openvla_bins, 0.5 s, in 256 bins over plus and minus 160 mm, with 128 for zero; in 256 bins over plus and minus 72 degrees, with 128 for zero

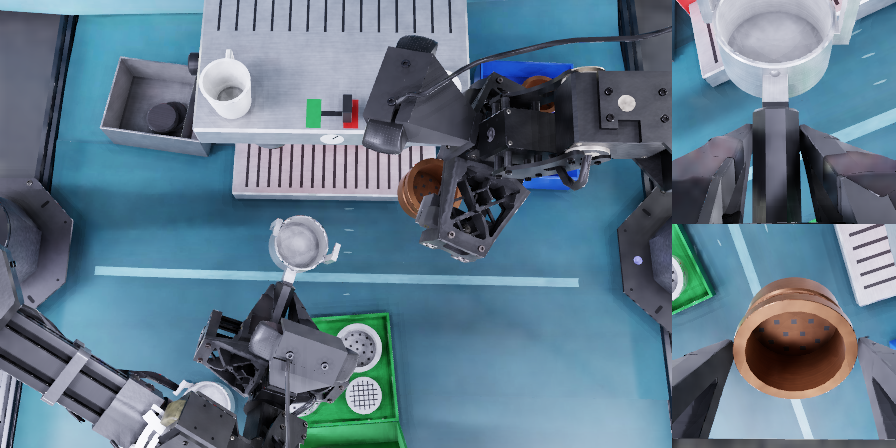R 95 -36 570, -30 15 94, 33 -91 25, 59. L -60 81 660, 7 -68 73, 91 35 24, 20. Camera 801, -1 -27 -96

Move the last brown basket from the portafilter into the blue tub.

222 90 150 128 125 148 184 72 117 132 105 162 97 0
